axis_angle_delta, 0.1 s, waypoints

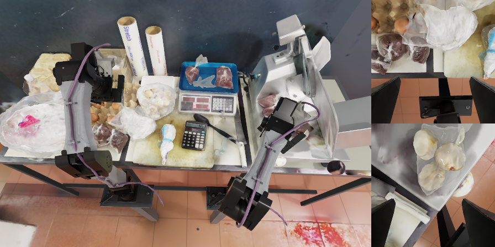R 191 -384 191, 34 -54 -77, -83 -56 2, 86. L 276 270 313, 49 -1 -87, -3 -100 0, 87. Camera -188 -46 892, 54 3 -84, 3 -100 -2

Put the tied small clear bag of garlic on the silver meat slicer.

right position: 0.1 0.0 1.3; rotation: -0.49 -0.86 -0.13 2.0; gripper: 8.7
left position: 0.0 0.0 0.0; rotation: -0.21 -0.93 0.31 0.1
